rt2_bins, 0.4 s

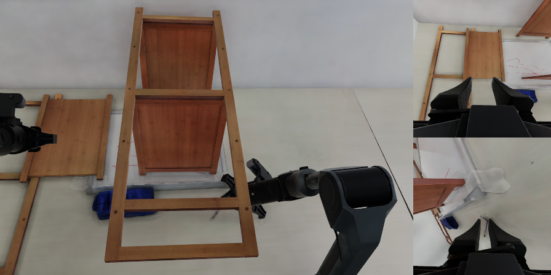R 277 -146 22, 20 58 -79, -41 -68 -60, 15. L 353 333 214, 56 0 -83, -1 -100 -1, 42. Camera -122 1 860, 59 -10 -80, -6 -99 8

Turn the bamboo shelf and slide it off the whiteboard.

0 126 111 151 126 123 128 215 128 128 128 128 128 128 147
